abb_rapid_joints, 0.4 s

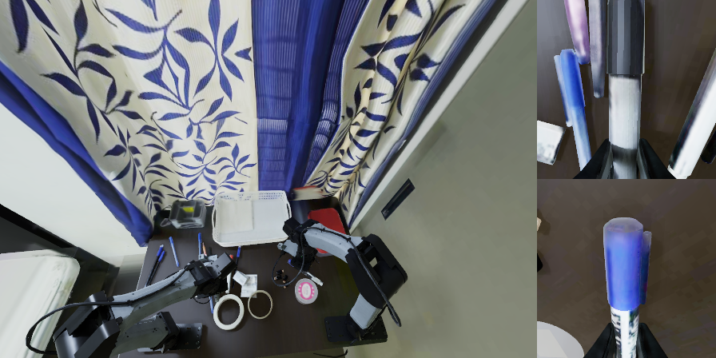R joints 34 102 59 -57 -6 -20, 199 -157 26, -20 -1 -98, 78 -60 -15, 15. L joints -49 76 35 -46 -9 -62, 148 178 31, 16 5 -99, 24 -97 -1, 17. Camera -47 -14 901, 63 -2 -78, -4 -100 0
T_ROB_R: MoveAbsJ [33.5,101.7,58.5,-56.9,-5.7,-19.9], vmax, fine, tool0;
T_ROB_R: g_MoveTo 15.2;
T_ROB_L: MoveAbsJ [-49.0,76.0,35.4,-45.5,-8.6,-62.4], vmax, fine, tool0;
T_ROB_L: g_MoveTo 17.4;

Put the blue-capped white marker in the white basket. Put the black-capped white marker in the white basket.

T_ROB_R: MoveAbsJ [33.2,99.6,64.1,-64.8,-6.2,-19.2], vmax, fine, tool0;
T_ROB_R: g_MoveTo 0.0;
T_ROB_L: MoveAbsJ [-48.4,72.5,43.8,-57.1,-8.8,-60.8], vmax, fine, tool0;
T_ROB_L: g_MoveTo 0.0;
